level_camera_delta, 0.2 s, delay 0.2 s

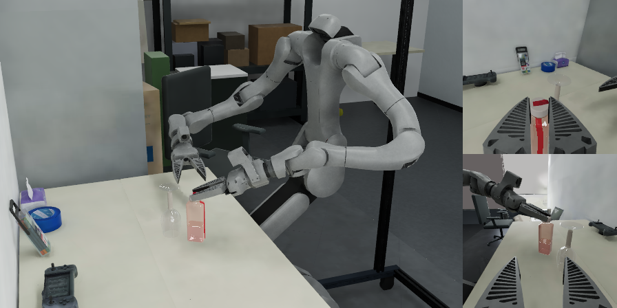R -145 753 1807, 23 31 -92, -97 0 -24, 89. L -112 717 1591, -92 38 8, 9 -1 100, 37. Camera 898, 0 34 94, 100 0 0

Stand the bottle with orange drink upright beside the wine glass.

R500500500500500500502 L507491548500544500463
